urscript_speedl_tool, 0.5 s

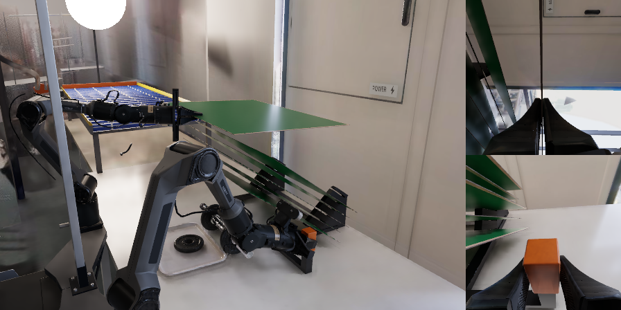R 203 510 879, 79 36 50, 51 6 -86, 32. L -108 218 1132, 99 4 16, 4 -100 1, 2. Camera 610, 0 29 96, 100 0 0

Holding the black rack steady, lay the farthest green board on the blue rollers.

speedl(in_tool([0.000, 0.000, 0.000, 0.00, 0.00, 0.00]), a=5) # right
rq_move(255) # right
speedl(in_tool([0.000, 0.000, 0.000, 0.00, 0.00, 0.00]), a=5) # left
rq_move(255) # left
